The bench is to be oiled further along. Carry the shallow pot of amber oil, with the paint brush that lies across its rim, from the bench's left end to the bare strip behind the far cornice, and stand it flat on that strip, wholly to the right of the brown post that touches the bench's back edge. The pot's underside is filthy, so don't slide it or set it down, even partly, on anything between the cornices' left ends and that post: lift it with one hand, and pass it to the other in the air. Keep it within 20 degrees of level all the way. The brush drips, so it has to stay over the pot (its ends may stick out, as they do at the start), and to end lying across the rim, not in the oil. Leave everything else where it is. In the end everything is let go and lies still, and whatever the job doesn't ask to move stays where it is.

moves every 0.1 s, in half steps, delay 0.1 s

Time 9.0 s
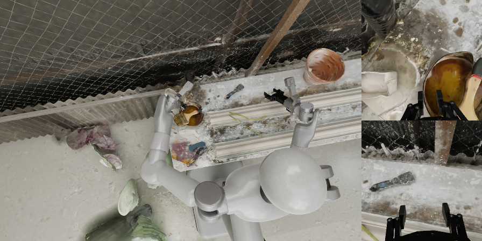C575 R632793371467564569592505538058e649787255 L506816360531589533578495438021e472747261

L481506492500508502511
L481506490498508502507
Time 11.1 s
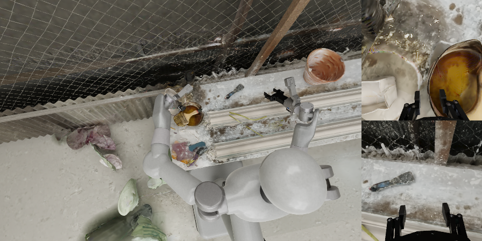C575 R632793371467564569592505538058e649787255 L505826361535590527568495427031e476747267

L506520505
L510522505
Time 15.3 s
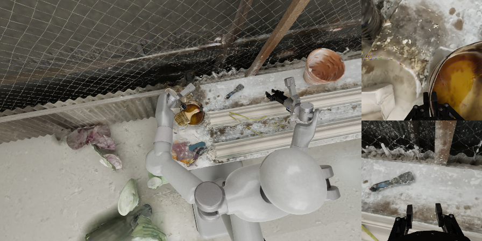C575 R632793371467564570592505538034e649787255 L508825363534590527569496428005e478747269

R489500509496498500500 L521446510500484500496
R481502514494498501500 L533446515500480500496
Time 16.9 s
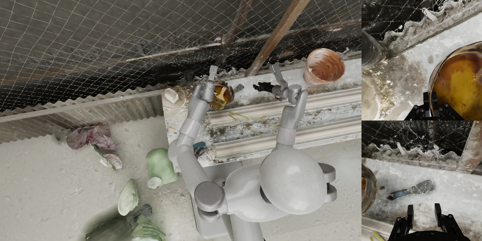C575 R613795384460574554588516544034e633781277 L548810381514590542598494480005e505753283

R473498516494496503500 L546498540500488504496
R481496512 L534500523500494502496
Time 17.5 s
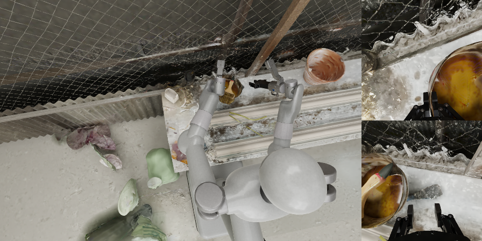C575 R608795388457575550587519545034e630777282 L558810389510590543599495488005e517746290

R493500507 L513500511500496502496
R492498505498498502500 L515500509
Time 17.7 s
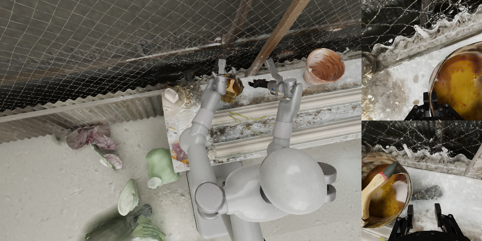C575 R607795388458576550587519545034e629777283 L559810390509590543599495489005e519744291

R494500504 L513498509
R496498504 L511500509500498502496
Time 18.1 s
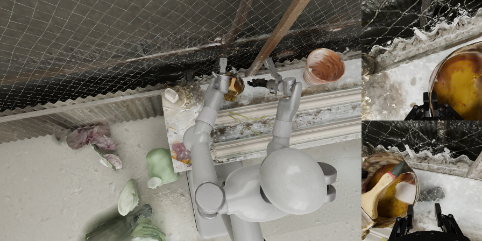C575 R606795389457576549587520545034e629776284 L562810391508590543599495491005e524742292

R496500502 L506498505e509480507
R496498500 L499496506
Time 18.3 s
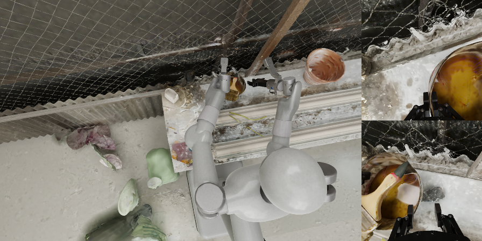C575 R606795389457576548587520545034e628776285 L563810392508590543600495492005e525740293

hold
hold
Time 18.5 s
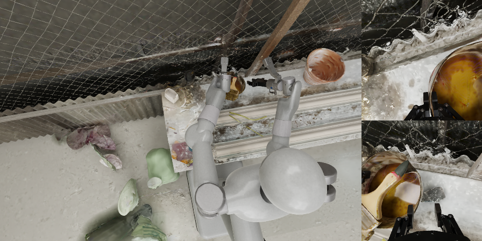C575 R606795389457576548587520545034e628776285 L563810392507590543600496492005e525740293

hold
hold
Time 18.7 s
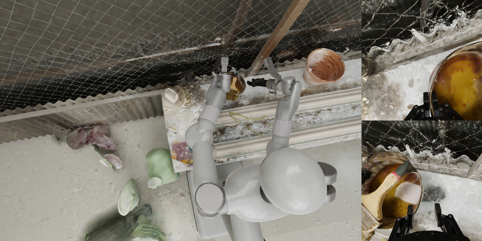C575 R606795389457576548587520545034e627776285 L563810392507590543600496492005e526740293

R494512504498508500500
R487524507494516501500
R469534513494516503500
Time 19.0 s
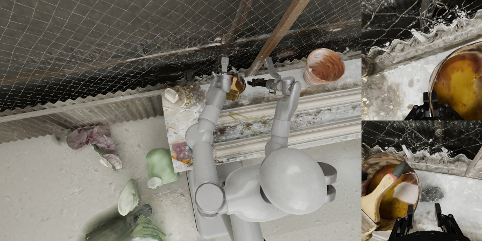C575 R606798390461578549590520539034e623775284 L563810392507590543600496492005e526740293

R467536517496514504500
R471532515496510504500
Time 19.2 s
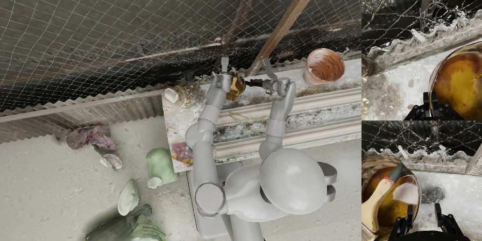C575 R603802392463578551592521534034e617774284 L563810392507590543600496492005e526740293

R483518508e496498500
R491514509
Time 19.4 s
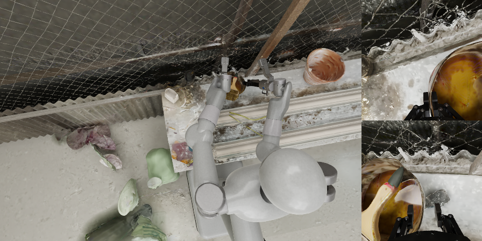C575 R600804393462578551592524532034e615773284 L563810392507590543600496492005e526740293

R497518512
R493518511
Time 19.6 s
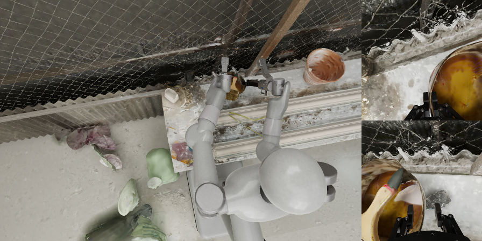C575 R600806394463578551592523532034e615773284 L563810392507590543600496492005e526740293

R493514509
R495512508
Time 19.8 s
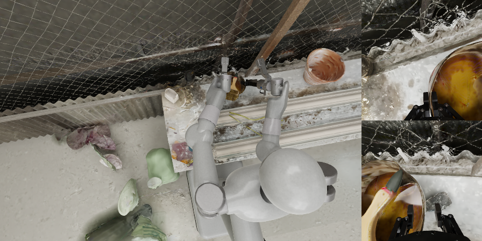C575 R600807395463578551592523532034e615773285 L563810392507590543600496492005e526740293

R495510508
R495508506
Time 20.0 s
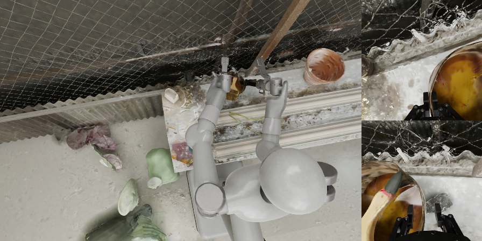C575 R599808396463578551592523532034e615772285 L563810392507590543600496492005e526740293

R497508506
R497508506
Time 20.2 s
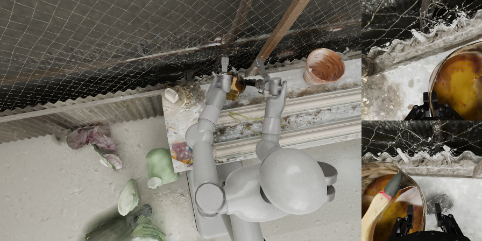C575 R599809396463578551592523532034e615772285 L563810392507590543600496492005e526740293

R498506504500500500466
R500502502500500500466
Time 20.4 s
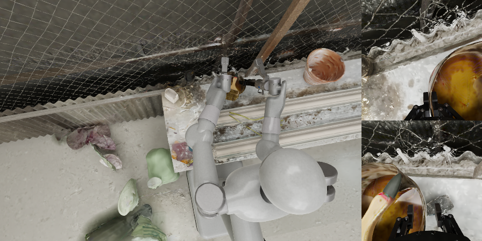C575 R598810397463578550592523532022e615772286 L563810392507590543600496492005e526740293

R500500502500500500478
R500500502500500500495
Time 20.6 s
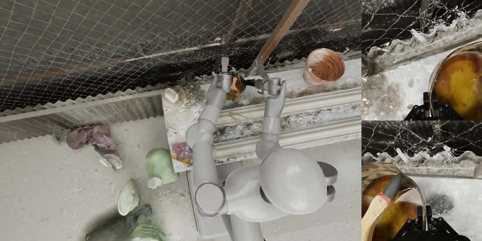C575 R598810397463578550592523532005e615772286 L563810392507590543600496492005e526740293

R500500502500500500495
R500498500502500500495
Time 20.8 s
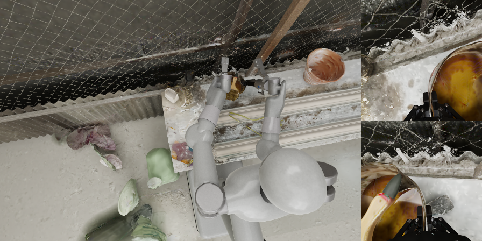C575 R598810397463578550592523532005e615772286 L563810392507590543600496492005e526739293

R502498500
hold
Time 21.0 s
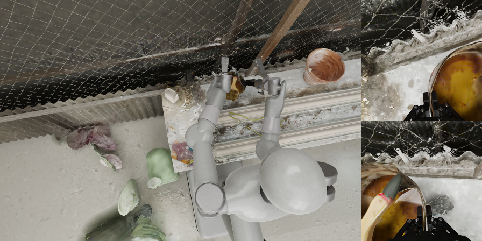C575 R598810397463578551592523532005e615772286 L563810392507590543600496492005e526739293

hold
hold
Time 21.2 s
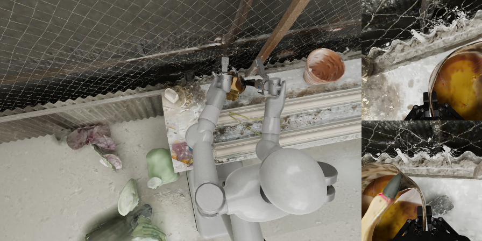C575 R598810397463578551592523532005e615772285 L563810392507590543600496492005e526739293

L498502500500500500514
L498502500500500500510
L498502500500500500508
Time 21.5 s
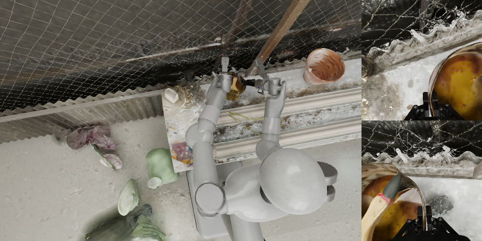C575 R599810397463578551592522532005e615772285 L563810392508590543600496492013e526739293

hold
hold
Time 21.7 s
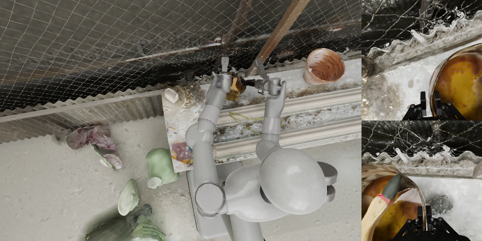C575 R599810397463578551592522532005e615772285 L563810392507590544600496492013e526739293

hold
L498498498500500500515
L498496496500500500515
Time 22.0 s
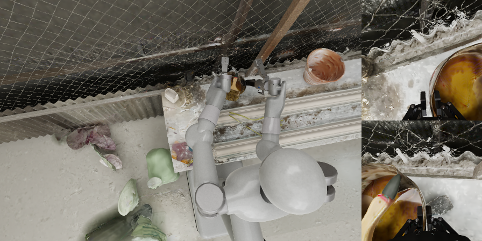C575 R599810397463578551592522532005e615772285 L563810393507590544600496492018e525740293

L499482488500500500511
L500466480
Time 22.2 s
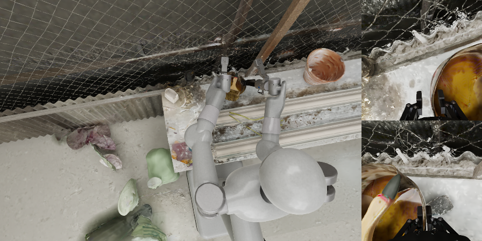C575 R599810397463578551592522532005e615772285 L562808392507590544600497492028e523740292

L500448474
R502500500 L497440470
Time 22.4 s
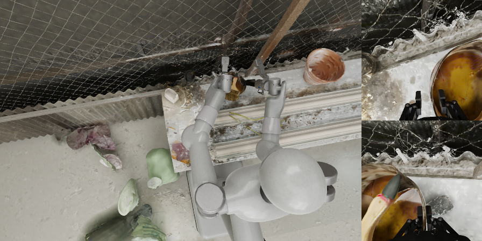C575 R599810397463578551592522532005e615772285 L562803389506590544600497492028e519741292

Re516504501 L500450476e458488498
R518502498498504500496e520508498 L500450474e458480500
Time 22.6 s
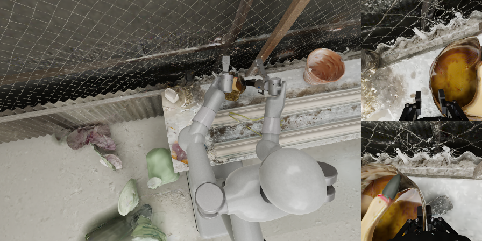C575 R598809397462577551592523532005e616772285 L563798386508590543600495492028e514741291

R542506496498510496496 L490438473
R560504495500514500496 L494450480
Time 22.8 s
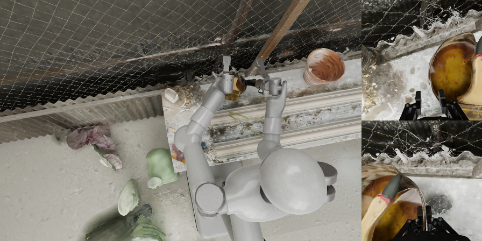C575 R602809397465578552593522530005e617773285 L561792383507590543600496492028e511739291

R570504494500516500496 L499468490
R560506493500514500496 L499482494e482470504
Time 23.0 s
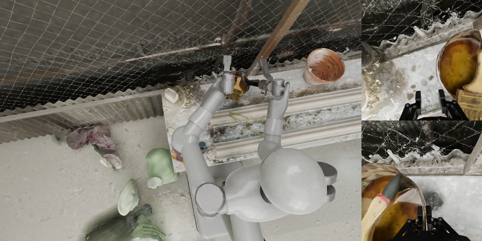C575 R609810396468578554594522525005e618774284 L561789382507590544600496492028e509738291

R558504493500514500496 L502490498e482464506
R566506492498514502496e523512490 L494494503
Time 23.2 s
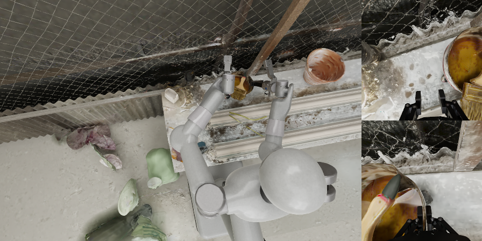C575 R614810396470578555595522520005e620775283 L561788381507590544600496492028e507736291

R572506494500516500496e521510492
R574506494500516500496
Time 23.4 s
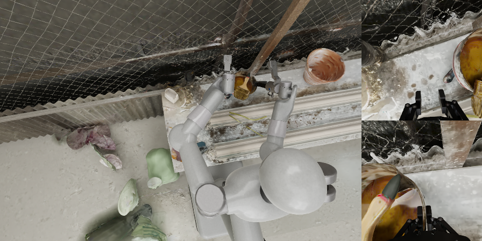C575 R621810395474578557596522515005e621776282 L561788381507590544600496492028e507734292

R572504492500516502496 Le494482503
R570504492500516500496 Le492478503
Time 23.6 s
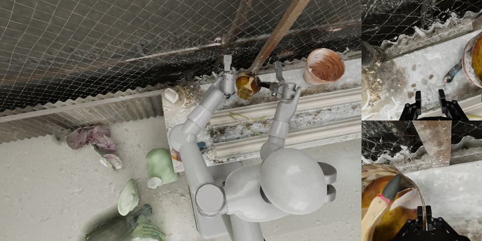C575 R628810395476578558597522510005e622777282 L562788381508590543600495492028e507733292

R570506494500516500496 L496496502
R572508496498516500496
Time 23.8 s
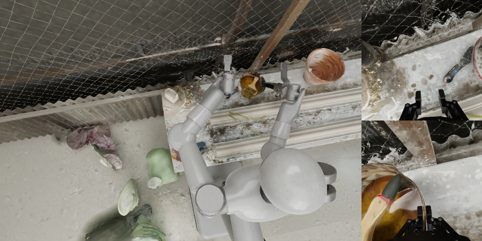C575 R635811394479578559597522505005e623777282 L561787382507590544600496492028e506732292

R570506498500514500496
R568506502500514500496
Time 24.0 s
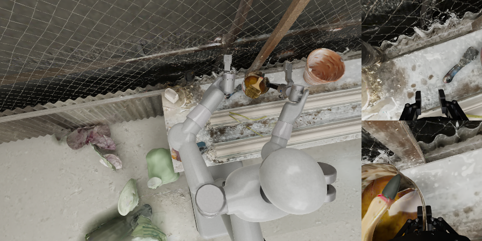C575 R642811394483578560598522499005e625777282 L561787382507590544600496492028e506732292

R571510504500514502496
R569510504500514502496
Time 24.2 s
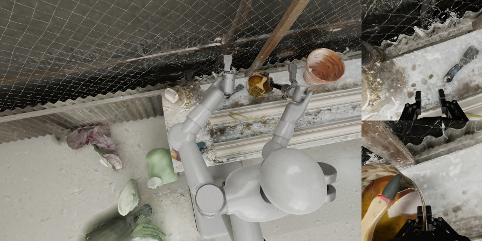C575 R649813394486578561597522495005e626777283 L561788381507590544600496491028e506732292

R571510504500514500496
R571510506500514500496 Le496488502
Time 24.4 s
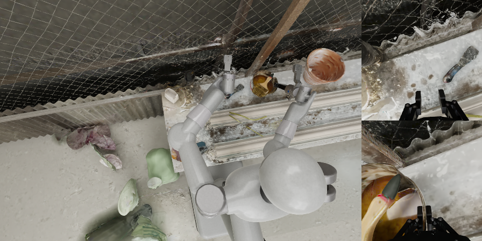C575 R656814394489578561597522490005e628776284 L561788381507590544600496492028e506731292

R569510506500512500496 Le496488502
R567510508500512502496
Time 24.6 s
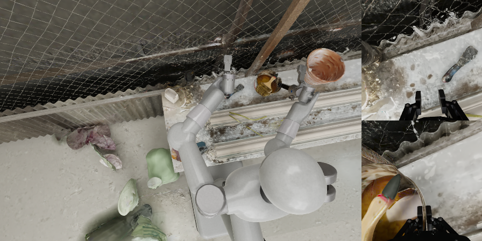C575 R663815394492578562597522486005e630775286 L561787381507590544600496492028e506731292

R571512508500514502496
R569510506502514500496
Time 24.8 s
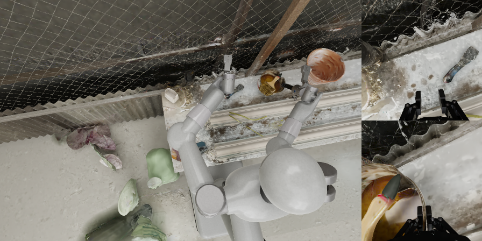C575 R670817395494578562596522481005e632774287 L561787382507590544600496492028e506730292

R565518507502512500496
R559526507500512502496
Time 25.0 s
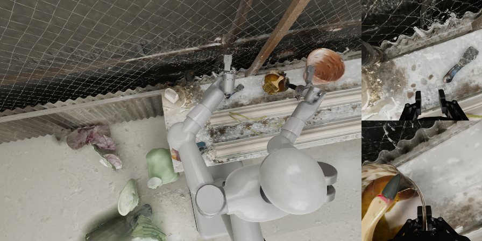C575 R676818396497578563595522477005e634773289 L561788381507590544600496492028e506730292

R553526506500512502496e512482521
R529512506500506502496e503488514
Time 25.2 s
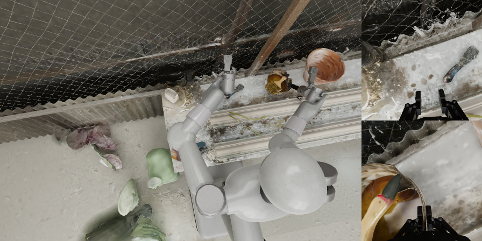C575 R682821396500578562594521473005e635772290 L561788381507590544600496492028e506730292

R514514505500504502496
R516520505502504502496
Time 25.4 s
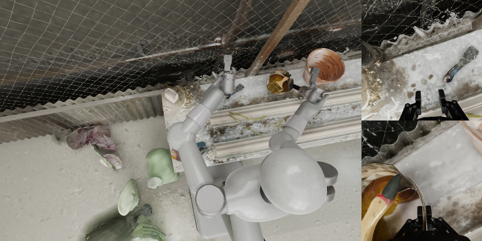C575 R683823396500578562594522473005e635771291 L561788381507590544600496492028e506730292

R518524502500506502496
R516518503
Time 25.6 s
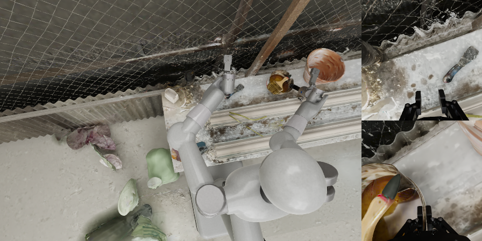C575 R685826396501578562593522471005e636770292 L561788381507590544600496492028e506730292

R512512505502504500496
R512510503
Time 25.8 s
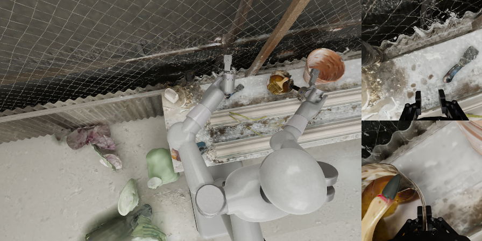C575 R687827397502578562593522470005e636770292 L561788381507590544600496492028e506730292

R508510501
R506510501500502502496
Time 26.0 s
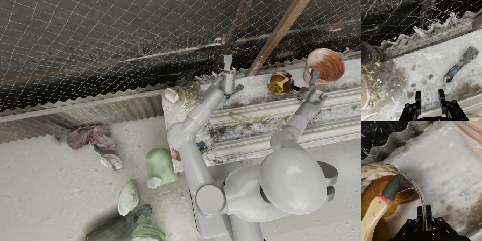C575 R687828397502578563593522470005e637770292 L561788381507590544600496492028e506730292

R512508501
R510508503500504502496
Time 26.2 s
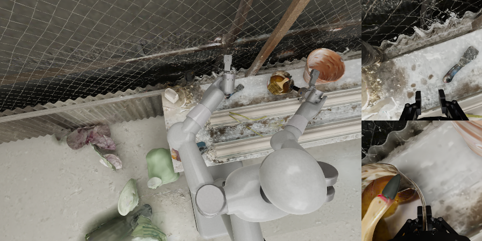C575 R687829397502578562593522469005e637770293 L561788381507590544600496492028e506730292

R508506501
R504500502
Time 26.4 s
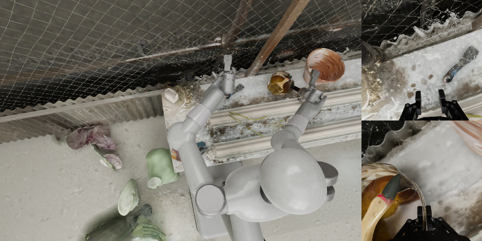C575 R688830397503578562592522468005e637769293 L561788381507590544600496492028e506730292

R504498502
R504498502
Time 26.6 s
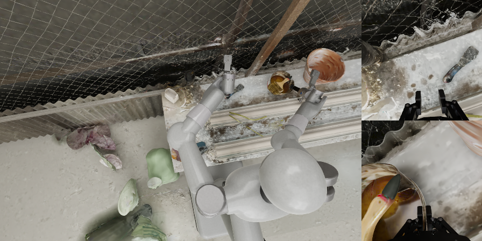C575 R688830397503578562592522468005e638769293 L561788381507590544600496492028e506730292

hold
hold
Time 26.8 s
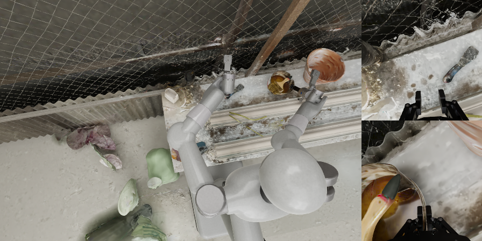C575 R688830397503578562592523468005e638769293 L561788381507590544600496492028e506730292

hold
hold
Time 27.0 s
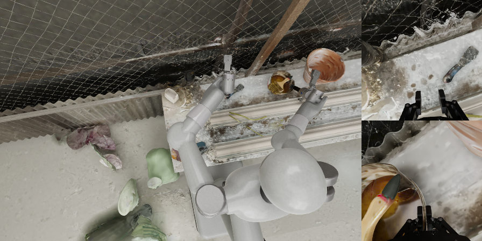C575 R689830397503578562592523468005e638769293 L561788381507590544600496492028e506730292

R500506500
R500510500
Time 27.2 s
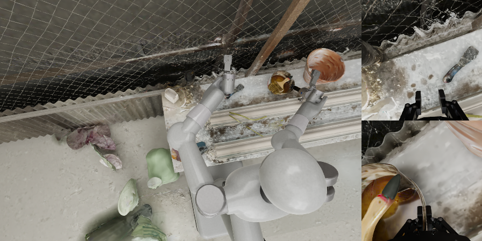C575 R689830397503578562592523468005e638769293 L561788381507590544600496492028e506730292

R500512500
R500512500
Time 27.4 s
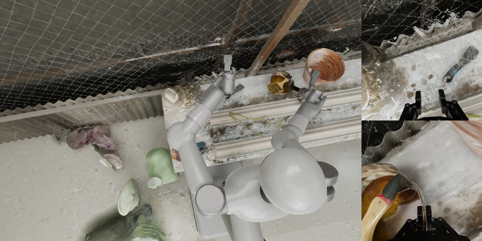C575 R688831397503578562592523468005e638769293 L561788381507590544600496492028e506730292

R500514500
R500512500
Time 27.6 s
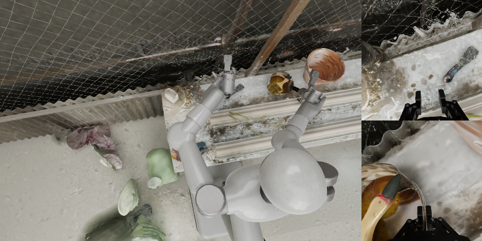C575 R689832397503578563592523468005e638769293 L561788381507590544600496492028e506730292

R500500500
R500500500
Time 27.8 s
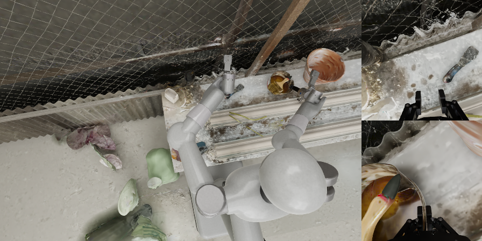C575 R689832398503578563592523468005e639769293 L561788381507590544600496492028e506730292

hold
hold
